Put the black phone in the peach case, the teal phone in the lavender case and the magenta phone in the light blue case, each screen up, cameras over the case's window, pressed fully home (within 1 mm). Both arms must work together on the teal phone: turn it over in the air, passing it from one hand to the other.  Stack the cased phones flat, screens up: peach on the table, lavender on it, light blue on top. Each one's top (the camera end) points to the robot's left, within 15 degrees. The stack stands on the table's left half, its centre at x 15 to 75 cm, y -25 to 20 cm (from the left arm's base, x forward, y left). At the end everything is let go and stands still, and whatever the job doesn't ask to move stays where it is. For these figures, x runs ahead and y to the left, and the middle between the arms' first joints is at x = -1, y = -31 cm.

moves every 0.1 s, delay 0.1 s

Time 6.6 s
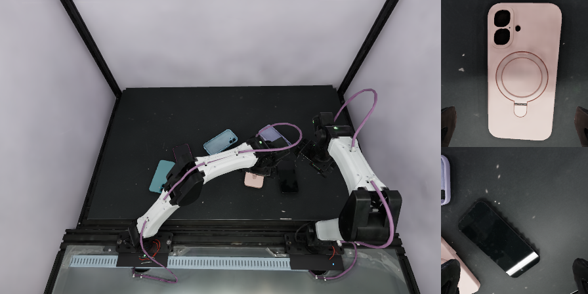C558 R581708358501598517573511433094 L531724360500596529598505481093

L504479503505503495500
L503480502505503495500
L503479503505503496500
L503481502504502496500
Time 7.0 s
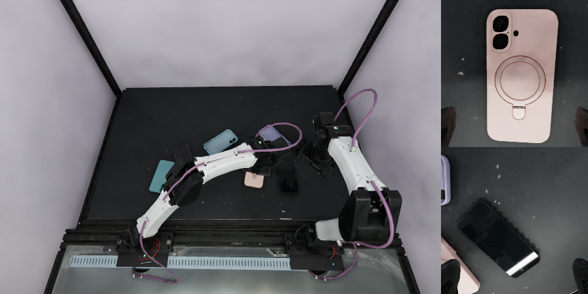C558 R581708358501598517573511433094 L531723360502595530598504481093

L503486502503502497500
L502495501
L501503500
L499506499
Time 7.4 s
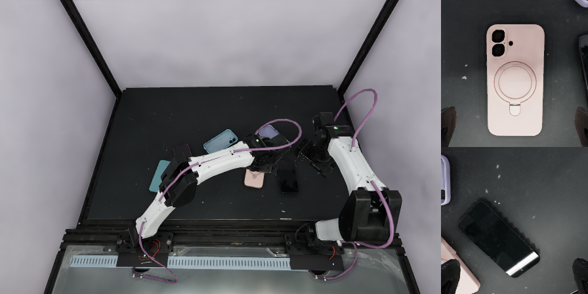C558 R581708358501598517573511433094 L532717361507594534598501479093

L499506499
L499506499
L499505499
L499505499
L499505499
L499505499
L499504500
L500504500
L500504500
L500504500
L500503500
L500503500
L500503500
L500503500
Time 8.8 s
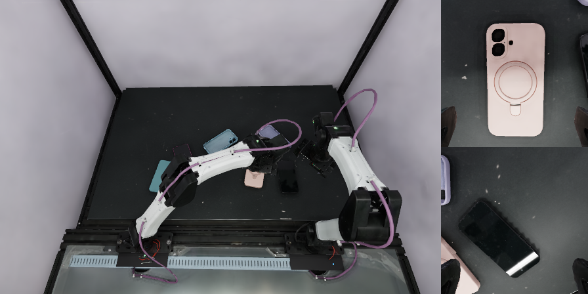C558 R581708358501598517573511433094 L532718361506594534598501479093

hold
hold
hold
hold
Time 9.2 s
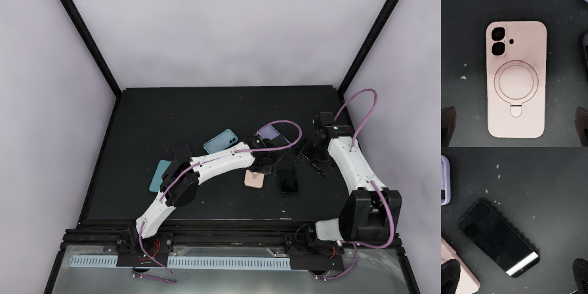C558 R581708358501598517573511433094 L532719361505594533598502479093

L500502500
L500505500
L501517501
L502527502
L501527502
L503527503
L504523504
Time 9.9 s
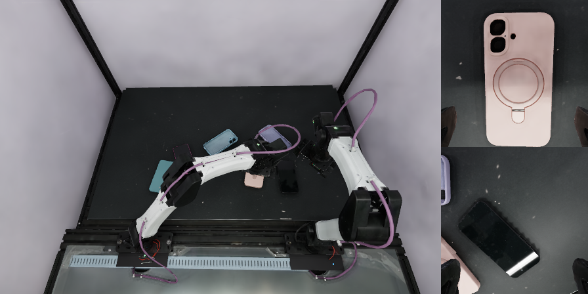C558 R581708358501598517573511433094 L531724361504594533598503479093

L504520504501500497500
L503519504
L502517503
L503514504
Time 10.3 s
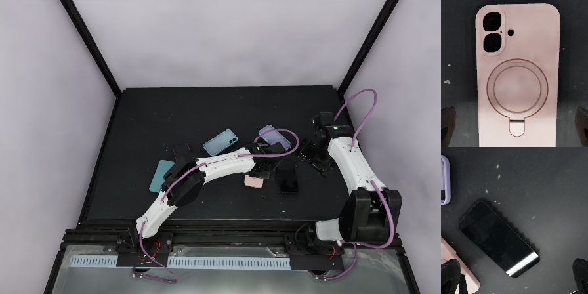C558 R581708358501598517573511433094 L532730361505594533598503479093

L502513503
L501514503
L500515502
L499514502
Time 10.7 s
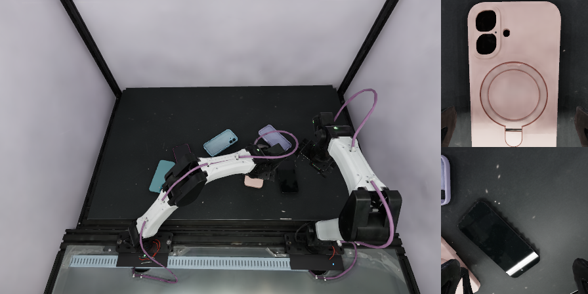C558 R581708358501598517573511433094 L533732361506594534598502479093

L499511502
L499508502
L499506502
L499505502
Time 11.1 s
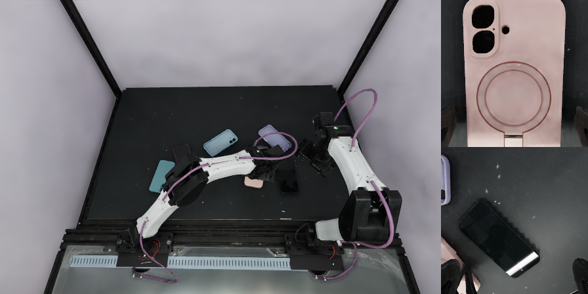C558 R581708358501598517573511433094 L533734361506594534598502479093

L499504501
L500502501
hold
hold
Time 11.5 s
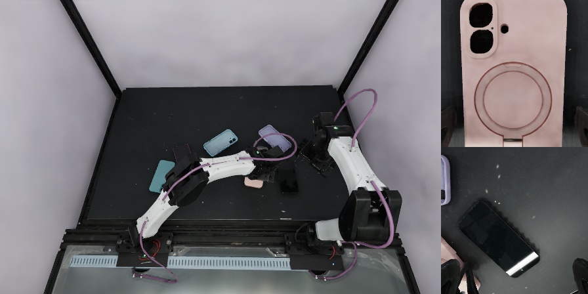C558 R581708358501598517573511433094 L533735361506594534598501479093

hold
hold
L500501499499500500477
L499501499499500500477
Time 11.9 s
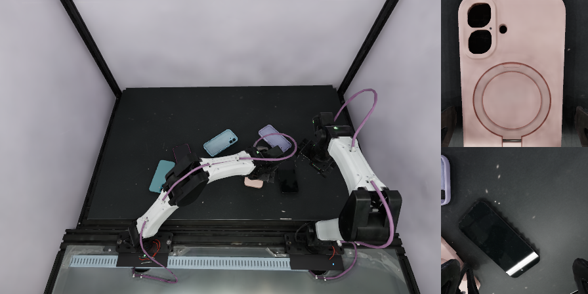C558 R581708358501598517573511433094 L533735361507594534598501478089

L499500499500500500484
L499500499500500500495
L499500500500500500495
L499500500500500500495
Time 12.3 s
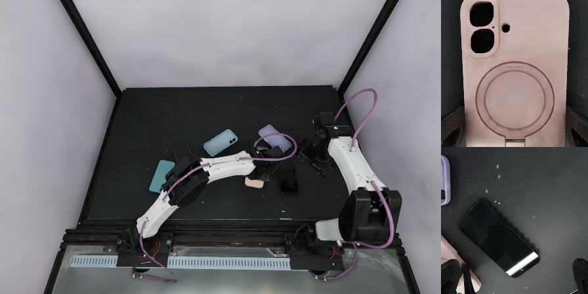C558 R581708358501598517573511433094 L533736361507594534598501478075

L499491500500500500505
L499482499
R496500505502500501500 L499476499
R492500510503500503500 L500470500
R483500522507501507500 L495461500500498496500
R474500532510501511500 L493452501500497490500
R474499532511501511500 L494451502501497488500
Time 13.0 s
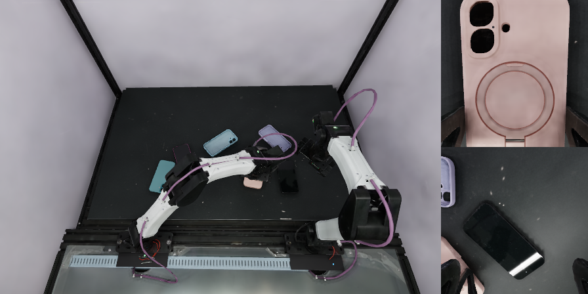C558 R580708361498598519572515432094 L531735360504595531597503478075

R468498535512500514500 L490450504502495484500
R465496537513500515500 L492452507503494480500
R465497536512500515500 L492461505503494481500
R461495538513499517500 L493462506502493478500
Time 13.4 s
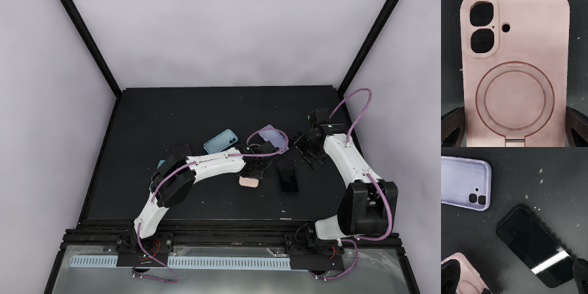C558 R573709369488595528568529433094 L525728359511595530598495480075

R459492538513498518500 L495460508503493475500
R461490536513498517500 L496460507503493475500
R457488535513497518500 L495456508503492474500
R455485535513497520500 L497454509504492472500
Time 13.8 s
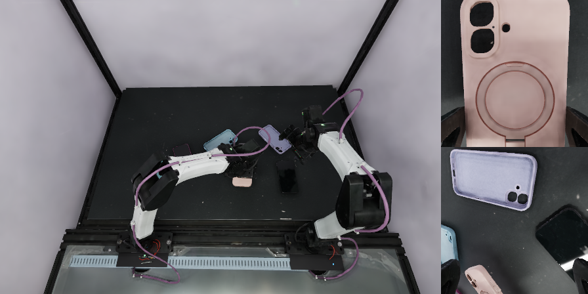C558 R564709378474590536563544436094 L519725358521593529597482486075

R458485532512496519500 L497457508503492473500
R455483531512495520500 L493457508503492472500
R452480530512494521500 L493455508503492470500
R456480526511494519500 L495457507503493472500
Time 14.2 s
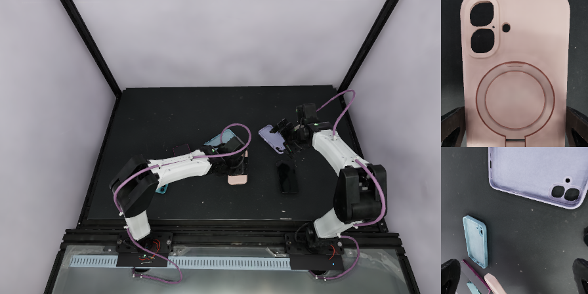C558 R554707385460581543556558441094 L513720358535588531594465493075

R453477524511493520500 L494454508503492471500
R452475522511492521500 L494452508503492469500
R457477518510492518500 L495457507503493472500
R453475516511490520500 L491455507503493471500
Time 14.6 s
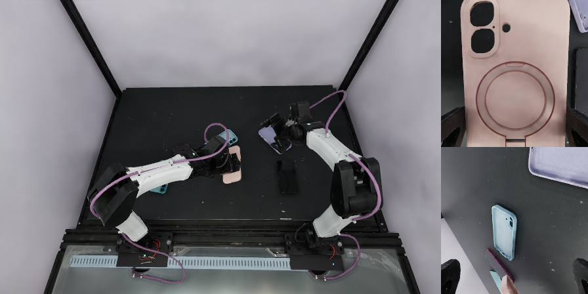C558 R545705390448572545549569447094 L507716358547582533587450500075

R451473514511489521500 L492452507504493469500
R457475511510490518500 L494457507504495473500
R454474507509488520500 L491454506503494471500
R452471505509486521500 L491450506504494469500
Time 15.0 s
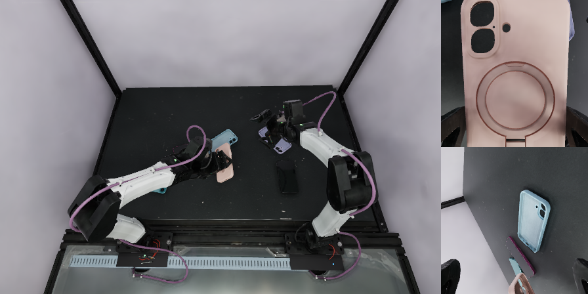C558 R534702394434560545540579454094 L500712358559572537575434508075

R460474504508488517500 L493457505504495474500
R457473499508486518500 L489454504504495472500
R455470496508484520500 L489450505504495470500
R450468491509481522500 L480450504504494466500
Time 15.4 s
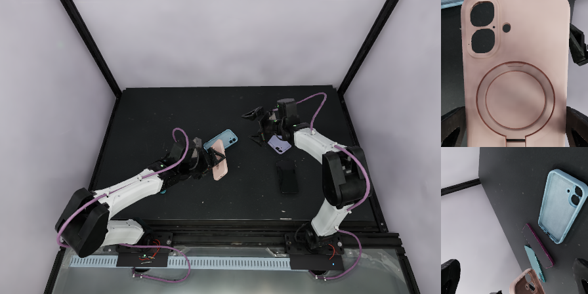C558 R523698396421547541531586460094 L494706358570558542558420514075

R448468487509478522500 L476446504504493465500
R450468481509476522500 L479443502505494464500
R453466477509476521500 L480442501505495464500
R457467472509475520500 L481444500506496466500
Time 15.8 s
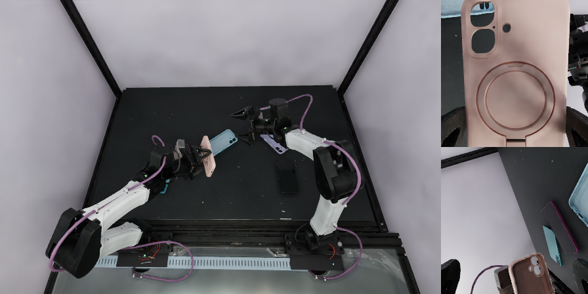C558 R510694393409530528520592467094 L485700359577539550533408521075

R459469468508474519500 L481446500506496468500
R464472465508473517500 L487451499507498474500
R469476465508474515500 L492455498507500479500
R477479469508478512500 L497461498507501485500
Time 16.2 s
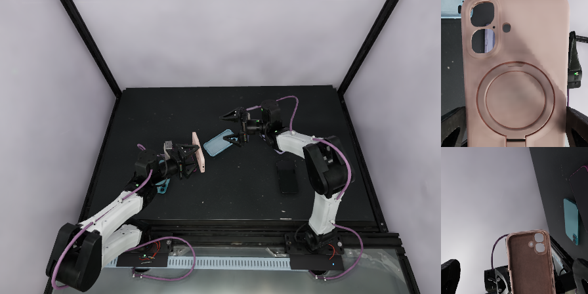C558 R500689387402516511512595472094 L478694359579522557510403523075

R482482471508481510500 L500467498507502489500
R485485473507483508500 L501472499507502492500
R487488476506485507500 L501476499507502494500
R488491478505487506500 L500478499507501495500
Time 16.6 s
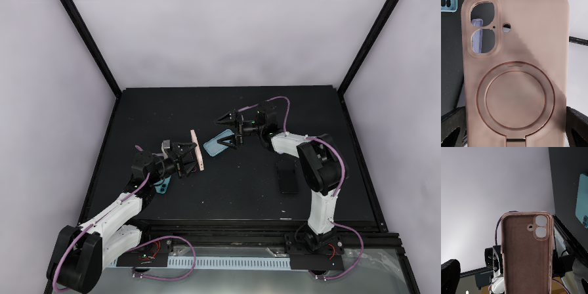C558 R495686380400506494507597477094 L478689359581514557501403523075

R490493481505489505500 L500480499506501496500
R492493483505491504500 L500482499506501497500
R492494484505491504500 L500486500504501498500
R492495484504491504500 L500491501503500499500
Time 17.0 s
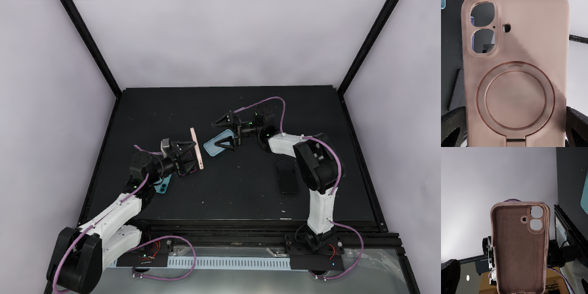C558 R493685377401503486506598479094 L478686359582509557498402519075

R492497483504491503500 L501495501
R493497486504492503500 L501496501
R494496488504494502500 L501497501
R495496491503496502500 L500497502
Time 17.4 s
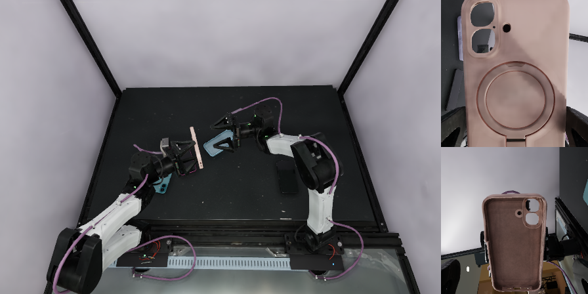C558 R492685374402501480505598480094 L478685359582508557497402518075

R496497493503497501500 L500497502
R496497493503497501500 L500497502
R496498493503497501500 L500497502
R496498494503497501500 L500497502
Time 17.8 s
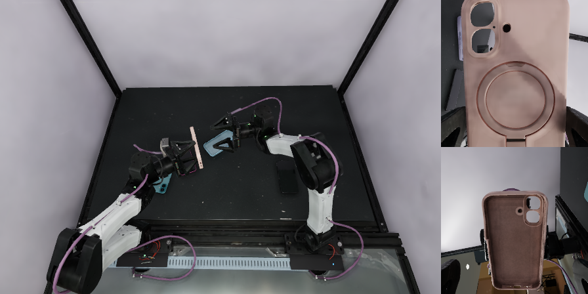C558 R491685374402501479505598480094 L478685359582508557497402518075

R497498496502498501500 L500498502
R499498499
hold
L500502500
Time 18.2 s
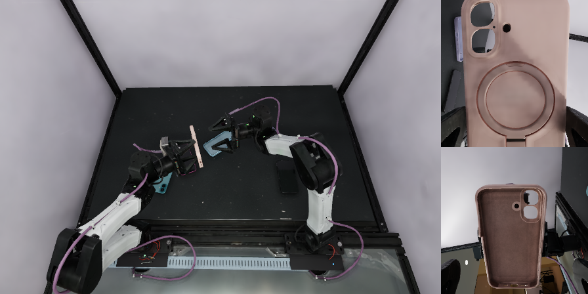C558 R490684372403500477505598482094 L478684359582507557497401517075

L500502500
hold
hold
hold
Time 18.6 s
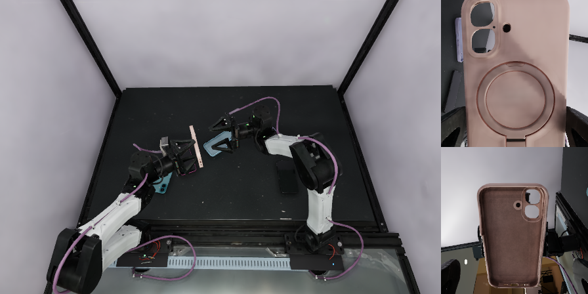C558 R490684372403500477505598482094 L478684359582507557497401517075

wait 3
R495498499
R489498496
R481497494500499501500
R476497491
R474498493
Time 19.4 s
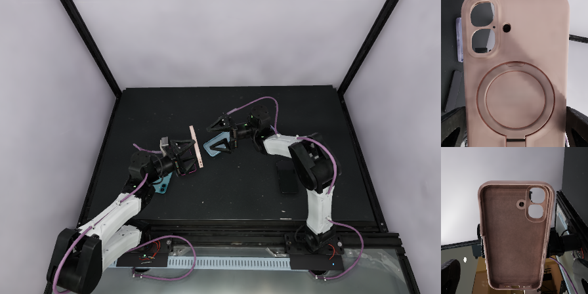C558 R489683371403500475504599483094 L478684359582508557497402517075

R481498497
R484498500498503500500
R487500502497503500500
R487501502496503499500
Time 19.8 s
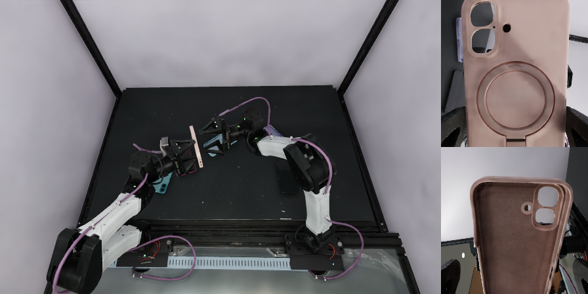C558 R482682368404499472503599485094 L478684359582508557497402517075

R487501500497502499500
R488499500497502499500
R489500500497503499500
R489502501496503499500
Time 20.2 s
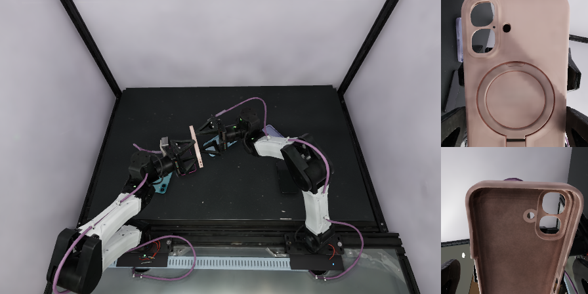C558 R479682367404499472503599486094 L478684359582508557497402517075

R491504501496503498500
R494504502496503498500
R496502503497503499500
R497501503497503499500
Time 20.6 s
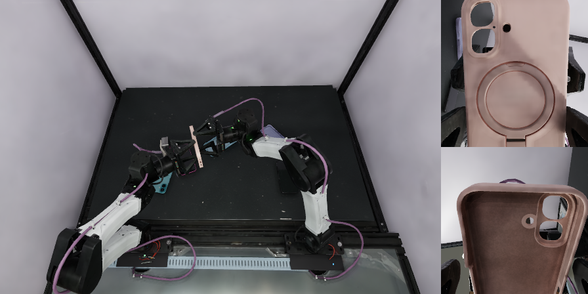C558 R477682367404499473503599485094 L478684359582508557497402517075

R497501503497502499500
R497501502497502499500
R498501502497502499500
R498501501
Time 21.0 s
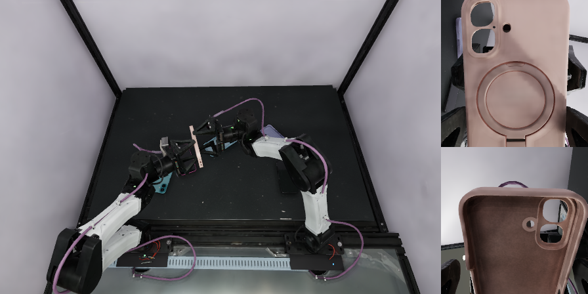C558 R477682367404499474503599484094 L478684359582508557497402517075

hold
hold
hold
hold
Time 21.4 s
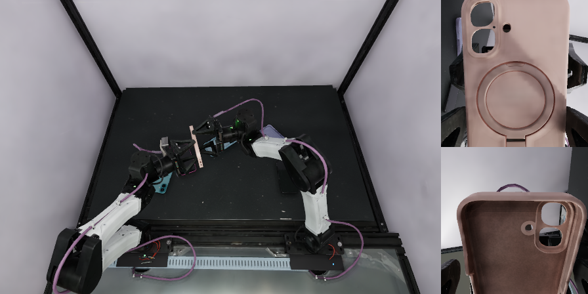C558 R476683368403499475504598482094 L478684359582508557497402517075

hold
R501500499500499500477
R501500499500499500477
R501500499501499500484
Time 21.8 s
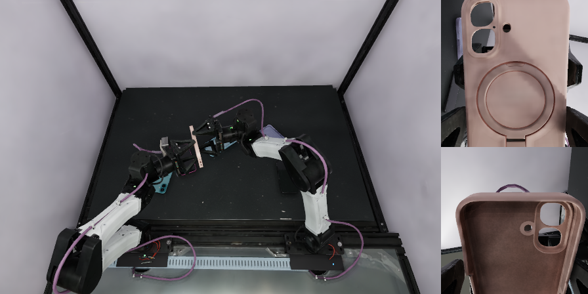C558 R476683368403499475504598482086 L478684359582508557497402517075

R501500499501499500495
R501499499501499500495
R501499499501499500495
R501499499501500500505 L500502500499500500519
R500499500 L500502500499500500519
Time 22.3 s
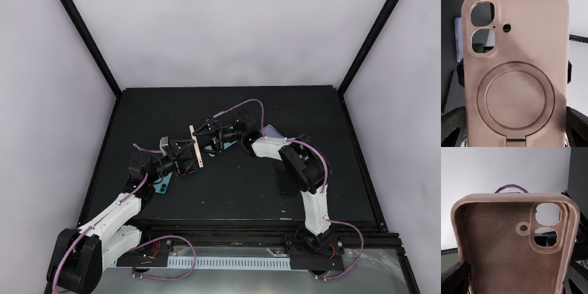C558 R476683368403499475504598482076 L478684359582507557497401517077

L500502500499500500515
hold
R501497500
R500497500
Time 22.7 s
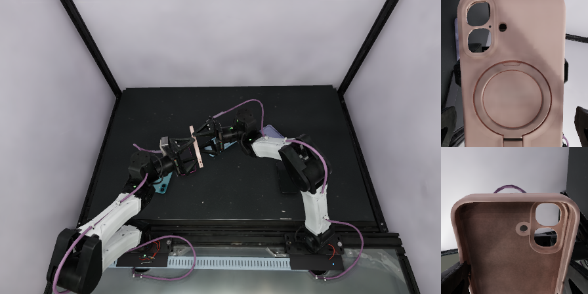C558 R476684368403500475505598481076 L478684359582507557497401517093

R507497502 L496501498
R514498503 L493500495
R520502504507503501500 L483499489
R525506503513506501500 L476496483501501500500
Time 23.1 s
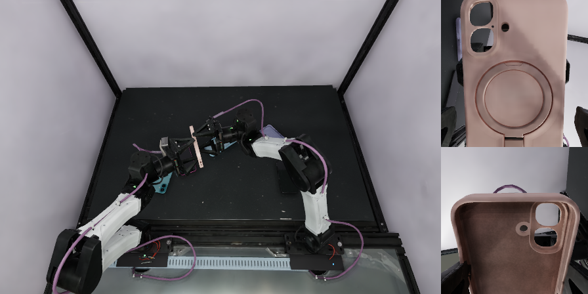C558 R477684368403500475505598482076 L477684359582508557497402517093

R525509501520509500500 L470498478
R521508499525510499500 L471506474498503501500
R516508499529510497500 L475514473496504502500
R514512501530511495500 L478518474494505502500
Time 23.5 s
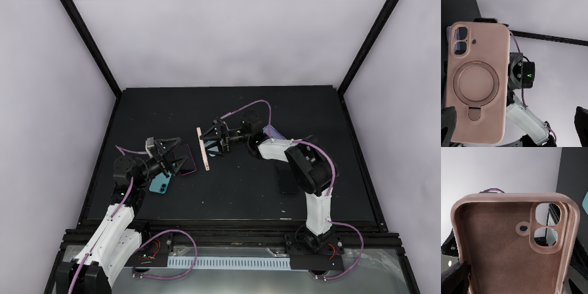C558 R482687367402504481504600498076 L467677355579502561495401510093

R514517502529510493500 L486519479494506502500
R515520502529510491500 L491519482494506501500
R515521502528508489500 L498518487494506501500
R516520501529507488500 L501517491495505501500
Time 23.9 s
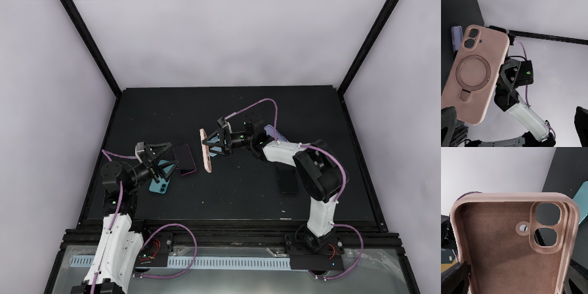C558 R485689367401511490509597521076 L461676351579503561496401510093

R515519500529504486500 L501516494496504501500
R516521499528503485500 L501514496497503501500
R515521498527501484500 L500513497497502500500
R515521498527499483500 L500513498497501500500
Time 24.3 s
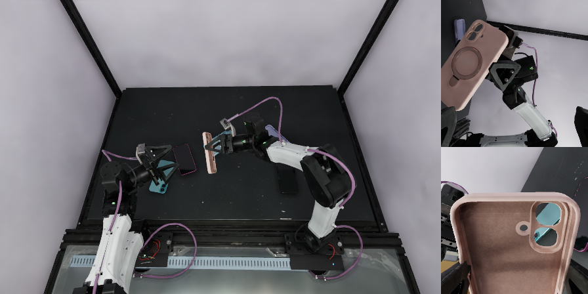C558 R488693367403525500522584549076 L461678349581504558496401512093

R514520497526497482500 L500512499
R514518497526496482500 L500508499
R512514497526494482500 L500504500
R510509498527492483500
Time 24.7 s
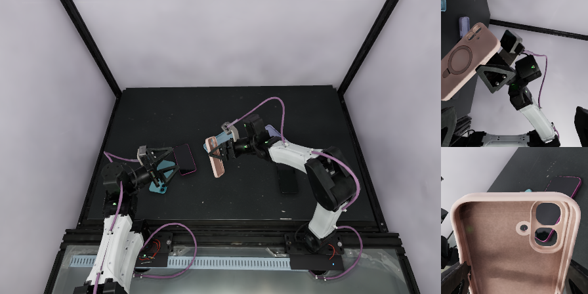C558 R492701366409541505534567567076 L461680348582505557496401514093

R509505499526490483500
R509504499526488483500
R510505498524487482500
R510506497523486482500
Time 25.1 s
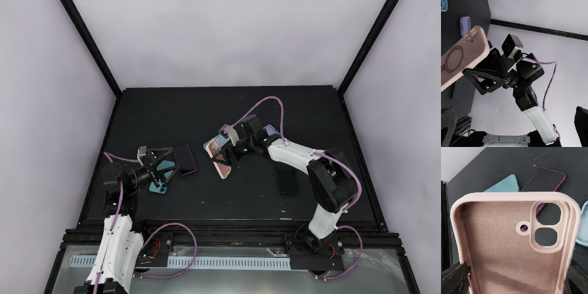C558 R494705366417555507536544583076 L461681348582506557496401515093

R510507497522485482500
R511508497521484482500
R511509497520483481500
R510510497518482481500
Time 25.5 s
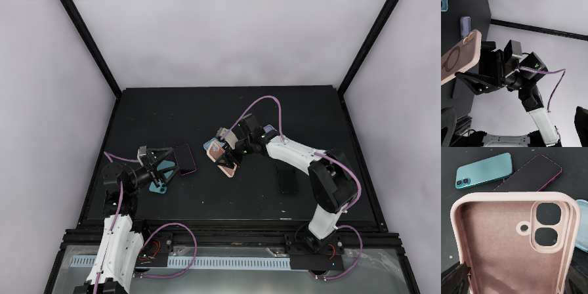C558 R497707365426566508528520594076 L461681348582506557496401515093

R510512497517481481500
R510516496515481480500
R512521496513480479500
R512522495511480479500
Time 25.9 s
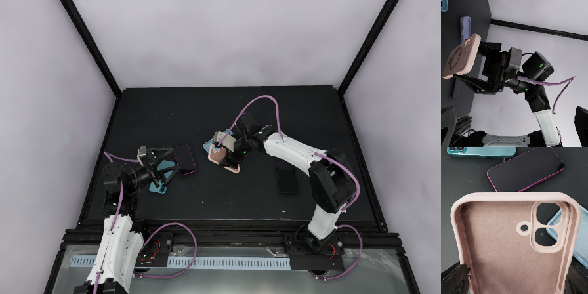C558 R498708364435576509512498599076 L461681348582506557496401515093

R512520496511479480500
R512519496510478480500
R512518495509477480500
R512518495508477480500
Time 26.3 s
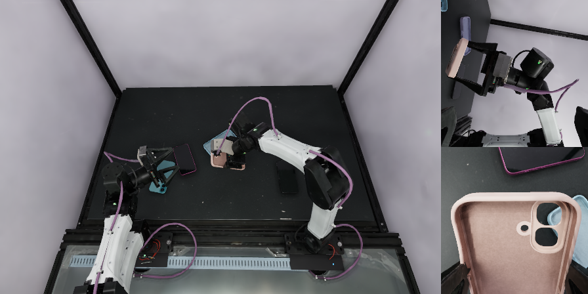C558 R501712364448585507491486599076 L461681348582506557496401515093

R510516495505483485500
R510515494504484485500
R510515495503484486500
R508513496502485487500
